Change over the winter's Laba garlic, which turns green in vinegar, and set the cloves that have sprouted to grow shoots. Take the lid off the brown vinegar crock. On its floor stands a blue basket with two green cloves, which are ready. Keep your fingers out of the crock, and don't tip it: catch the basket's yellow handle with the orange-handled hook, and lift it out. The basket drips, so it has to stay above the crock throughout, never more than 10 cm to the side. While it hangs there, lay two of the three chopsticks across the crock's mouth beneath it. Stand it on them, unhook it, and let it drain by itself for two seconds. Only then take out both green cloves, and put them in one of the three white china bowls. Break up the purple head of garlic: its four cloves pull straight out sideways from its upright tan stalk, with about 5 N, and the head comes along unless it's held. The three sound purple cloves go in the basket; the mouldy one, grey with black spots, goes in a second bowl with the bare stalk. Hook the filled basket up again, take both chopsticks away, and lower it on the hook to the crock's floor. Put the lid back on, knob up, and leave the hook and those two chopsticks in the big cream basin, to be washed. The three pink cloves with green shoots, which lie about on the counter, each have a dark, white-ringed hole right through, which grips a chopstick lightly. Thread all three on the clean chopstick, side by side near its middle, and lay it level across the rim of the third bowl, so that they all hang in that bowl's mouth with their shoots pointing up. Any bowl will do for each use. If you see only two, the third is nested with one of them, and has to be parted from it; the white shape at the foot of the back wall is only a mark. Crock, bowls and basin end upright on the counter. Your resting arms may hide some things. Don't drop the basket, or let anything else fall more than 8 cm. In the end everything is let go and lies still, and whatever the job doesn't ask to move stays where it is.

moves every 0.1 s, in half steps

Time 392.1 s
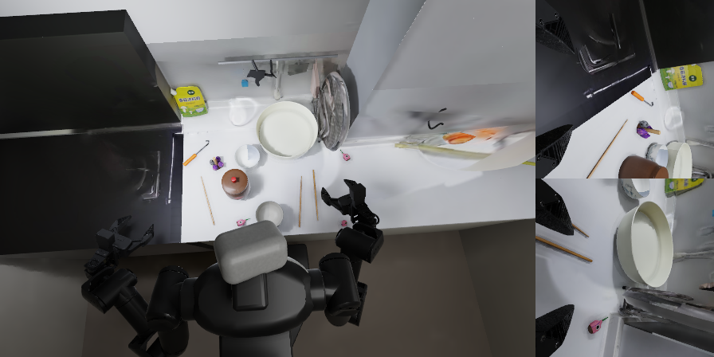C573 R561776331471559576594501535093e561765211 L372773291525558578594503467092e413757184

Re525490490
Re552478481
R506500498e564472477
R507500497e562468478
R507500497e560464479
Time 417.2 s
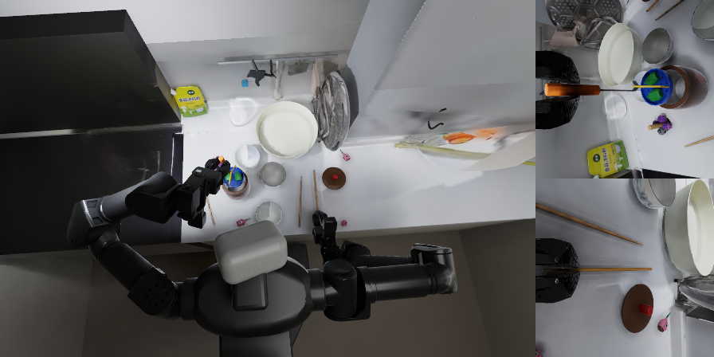C573 R550801303497566575600499505004e618706242 L458718331519571568403501526016e371704272

R466386525504482502497
R452374542507474502497
R439382549505466503497
R422402566507454502497
R408424574508444501497
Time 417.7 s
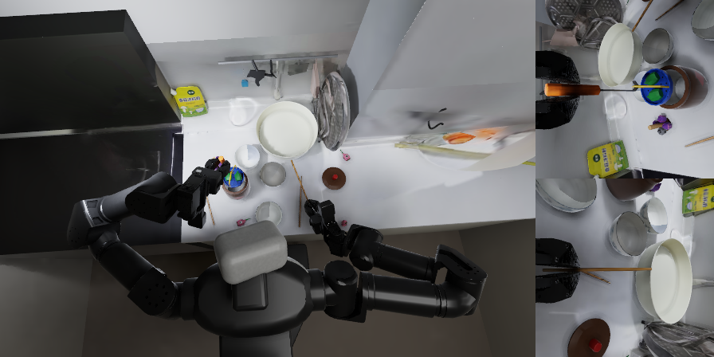C573 R533777312470567568592502539004e619690234 L458718331519571568403501526016e371704272

R400444583510440502497
R398460588510438502497
R396472587508438501497
R397478586508438501497
R396480587507438502497
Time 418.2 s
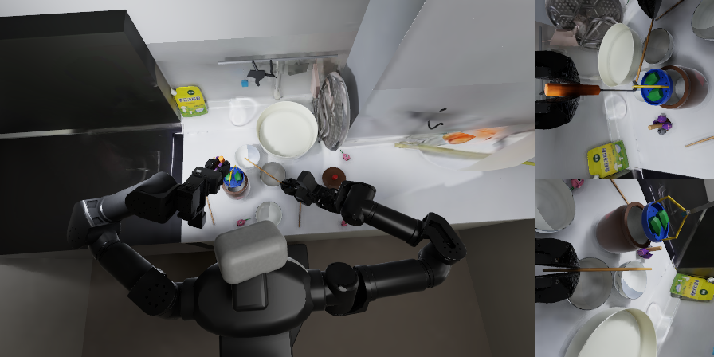C573 R506772329436566539553502585004e614703257 L458718331519571568403501526016e371704272

R399484585504440502497
R396486559504448502497
R397492535504454502497
R416500486503474500497
R439506454
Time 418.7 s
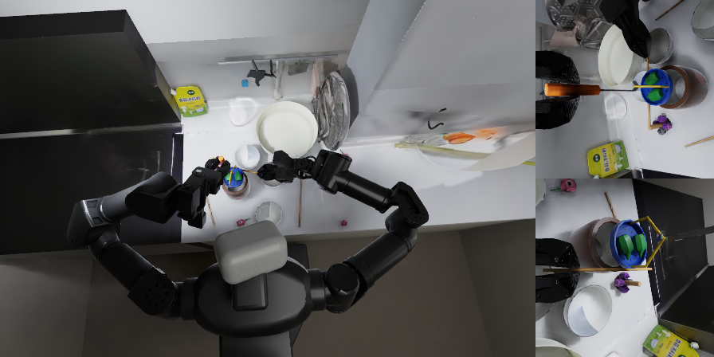C573 R483771337425564515519500598004e600713280 L458718331519571568403501526016e371704272

R466514455
R485520479
R499514498500498500517
R500504503500500500517
R498498504501500502513
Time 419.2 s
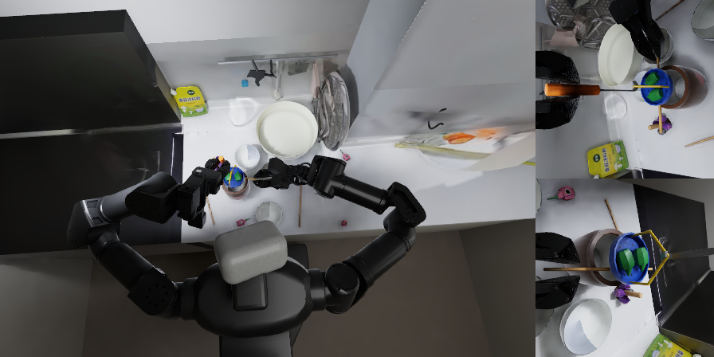C573 R479774331425565514518501598015e599715281 L458718331519571568403501526016e371704272

R498498501501500502505
hold
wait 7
R513482497
R526462494
R548440477498526501500
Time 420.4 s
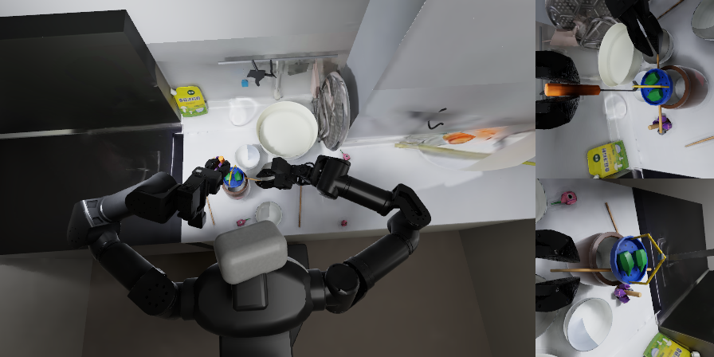C573 R483769330425564517523501597019e603712276 L458718331519571568403501526016e371704272

R566430457494550502500
R577480430490560503500
R583532425490570503500
R585572408481570502500
R580582404480566504500
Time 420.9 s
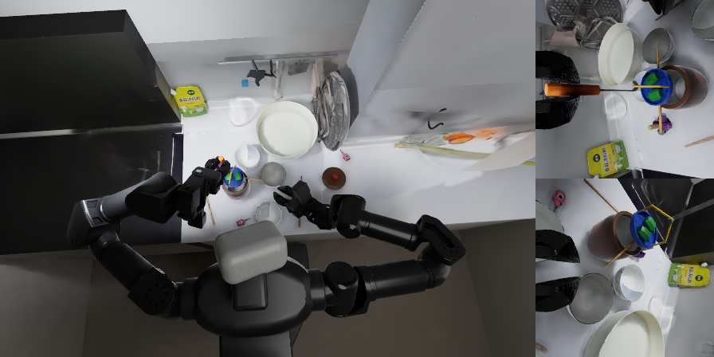C573 R505770316445564554576510565019e616703253 L458718331519571568403501526016e371704272

R578586409483564504500
R575590405480564504500
R574594404478564505500
R572592405479564506500
R561584417483554504500
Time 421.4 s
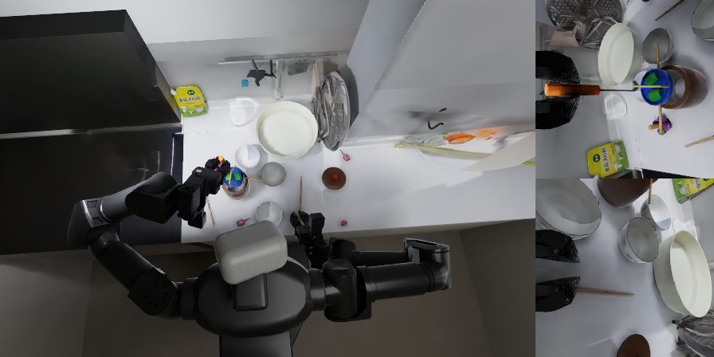C573 R526789298482569570598518508019e617710244 L458718331519571568403501526016e371704272

R546570429484542503500
R521538462491520502500
R501514486
hold
hold
R498510507
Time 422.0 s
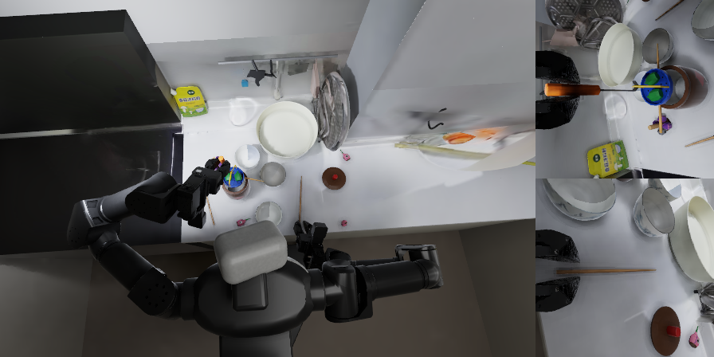C573 R530797291490573568598519493019e615718244 L458718331519571568403501526016e371704272

R497520513
R498526520
R497528525
R498526523
R498522520
